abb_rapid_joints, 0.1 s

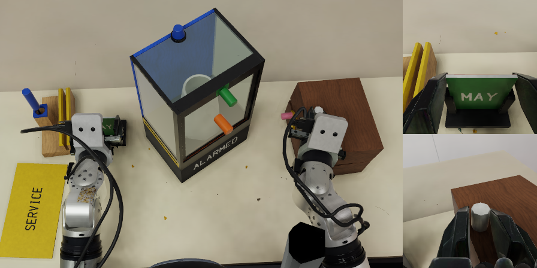R joints -24 -33 -3 -21 50 39 -39, 381 -237 141, 94 -23 -24, -25 -97 -7, 17. L joints -35 13 6 -5 -12 50 7, 420 162 76, 94 -2 -34, -2 -100 0, 59. Camera -9 2 875, 44 -4 -90, -5 -100 1
T_ROB_R: MoveAbsJ [-24.5,-33.0,-2.7,-21.4,50.0,39.2,-39.1], vmax, fine, tool0;
T_ROB_R: g_MoveTo 17.3;
T_ROB_L: MoveAbsJ [-34.5,13.4,5.6,-5.1,-12.2,49.9,7.1], vmax, fine, tool0;
T_ROB_L: g_MoveTo 59.4;

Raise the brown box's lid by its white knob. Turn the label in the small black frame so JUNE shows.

T_ROB_R: MoveAbsJ [-28.0,-35.1,-15.2,-18.7,65.9,47.0,-39.2], vmax, fine, tool0;
T_ROB_R: g_MoveTo 0.0;
T_ROB_L: g_MoveTo 18.1;
